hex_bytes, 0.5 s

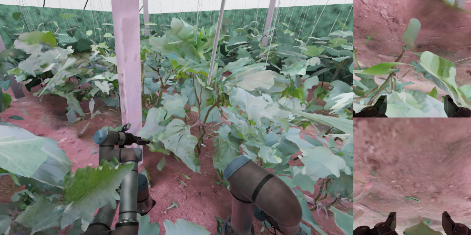R 412 958 831, -39 60 70, -89 -6 -45, 72. L -206 659 973, 62 48 61, -74 11 66, 88. Camera 1079, 0 45 89, 100 0 0

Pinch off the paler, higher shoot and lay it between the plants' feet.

5423C43A3BB677938F2CC800800800800800800000
